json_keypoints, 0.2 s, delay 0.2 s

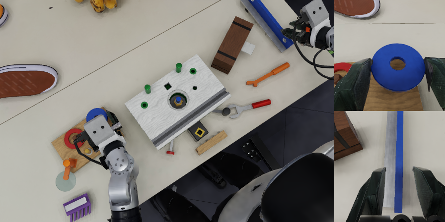R 298 -406 70, 76 1 -65, 1 -100 0, 31. L 397 177 67, 90 -5 -43, -6 -100 0, 55. Camera 164 128 771, 20 -15 -97, -59 -81 1
{"right": {"points": [206.8, -407.2, 148.0, 298.0, -380.8, 70.2, 298.3, -432.1, 70.1]}, "left": {"points": [289.0, 182.8, 118.4, 394.9, 139.0, 66.6, 399.3, 214.2, 66.8]}}

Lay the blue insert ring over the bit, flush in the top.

{"right": {"points": [206.8, -407.1, 147.8, 297.9, -380.4, 70.0, 298.3, -432.4, 69.9]}, "left": {"points": [260.9, 145.4, 157.1, 362.3, 102.0, 106.8, 370.6, 134.9, 106.7]}}
